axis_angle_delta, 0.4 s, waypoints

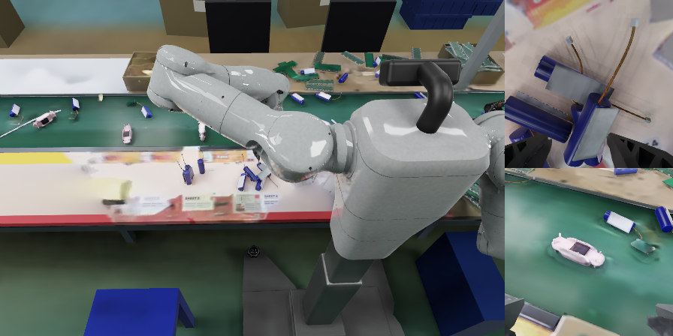R 365 -416 148, 77 28 -57, 36 -93 2, 79. L 276 243 81, -15 5 -99, -46 -89 2, 34. Camera -407 294 886, 63 -1 -78, -1 -100 0

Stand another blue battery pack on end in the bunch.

left position: 0.3 -1.0 0.0; rotation: 0.47 0.58 -0.67 25.6; gripper: 3.4
